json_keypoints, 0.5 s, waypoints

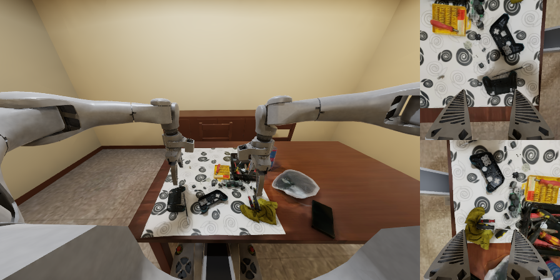R 188 -181 134, 0 0 -100, 100 0 0, 119. L 249 199 133, 0 0 -100, -100 0 0, 119. Base. Head 0 27. Camera -241 25 587, 89 1 -45, 1 -100 -1
{"right": {"points": [188.5, -181.1, 253.6, 118.7, -181.1, 133.8, 257.5, -181.4, 133.4]}, "left": {"points": [249.3, 198.4, 253.4, 179.5, 198.6, 133.6, 318.3, 198.5, 133.2]}, "base": [0.0, 0.0, 0.000], "head": [0.000, 0.477]}

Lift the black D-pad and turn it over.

{"right": {"points": [187.7, -181.7, 253.8, 118.3, -181.4, 133.8, 257.1, -182.1, 133.8]}, "left": {"points": [249.5, 197.9, 253.1, 180.1, 198.1, 133.0, 319.0, 198.5, 133.1]}, "base": [24.8, 1.5, 0.000]}
